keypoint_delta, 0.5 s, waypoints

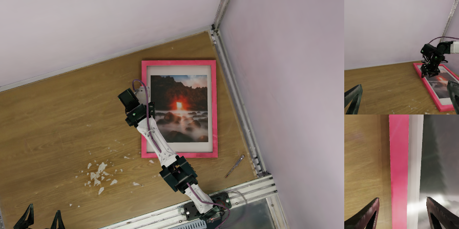R -119 1184 122, 1 98 22, 100 -1 1, 46. L -409 906 -237, 17 2 99, 97 -19 -16, 89. Camera 1233, 0 100 8, 100 0 0

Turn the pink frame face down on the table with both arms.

R495516501496499502505499501 L500500500500500500500500500
